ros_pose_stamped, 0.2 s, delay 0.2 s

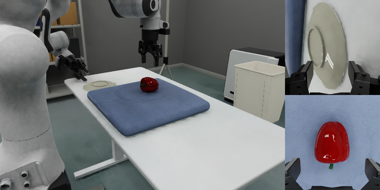R 545 35 186, -1 0 -100, 10 -99 0, 85. L 355 458 43, 37 -78 -50, -21 45 -87, 47. Camera 8 -799 436, 47 79 -38, 86 -51 0
right_pose: {position: {x: 0.5446, y: 0.0351, z: 0.1855}, orientation: {x: 0.999, y: 0.052, z: -0.003, w: 0.000}}
right_gripper: {position: 0.0846}
left_pose: {position: {x: 0.3551, y: 0.4580, z: 0.0435}, orientation: {x: -0.189, y: 0.845, z: -0.488, w: 0.111}}
left_gripper: {position: 0.0473}

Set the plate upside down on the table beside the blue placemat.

right_pose: {position: {x: 0.5430, y: 0.0356, z: 0.1865}, orientation: {x: 0.999, y: 0.052, z: -0.005, w: -0.001}}
right_gripper: {position: 0.0850}
left_pose: {position: {x: 0.3377, y: 0.4928, z: 0.0893}, orientation: {x: -0.188, y: 0.846, z: -0.487, w: 0.107}}
left_gripper: {position: 0.0850}
